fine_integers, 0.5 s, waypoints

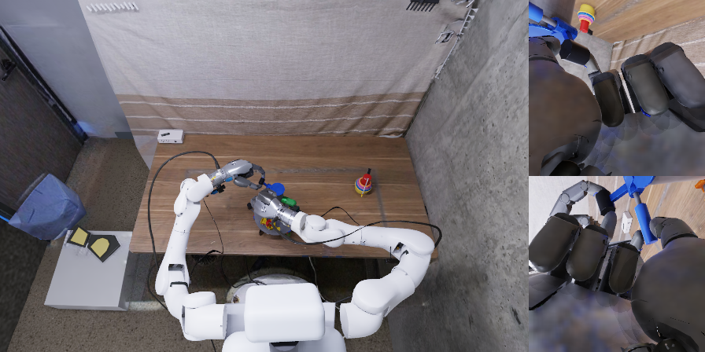R 471 58 322, 78 2 -63, -34 -83 -45, 11, tips -44 -155 227, -43 -171 228, -22 -142 136, 2 -144 130, 17 -149 127. L 535 62 351, -16 -63 -76, 95 -31 6, 28, tips -73 151 214, -70 186 215, -40 150 120, -16 154 117, 1 158 112. Camera -108 40 1402, 54 1 -84, -1 -100 -2
47129,5768,32150,-24998,7557,-11843,1058,-4404,-15521,22695,-4344,-17053,22775,-2184,-14206,13606,174,-14407,13003,1728,-14869,12667,53475,6184,35087,21163,14961,-7182,2823,-7280,15054,21416,-7010,18617,21531,-3981,14954,11959,-1557,15368,11670,103,15793,11175

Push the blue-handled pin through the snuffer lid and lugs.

47502,5663,32270,-25039,7534,-11776,0,-4413,-15507,22703,-4338,-17041,22769,-2184,-14206,13606,183,-14394,13025,1728,-14870,12667,53464,6185,35073,21092,14957,-7361,3105,-7247,15123,21399,-7002,18606,21528,-3982,14954,11959,-1558,15368,11669,107,15780,11192
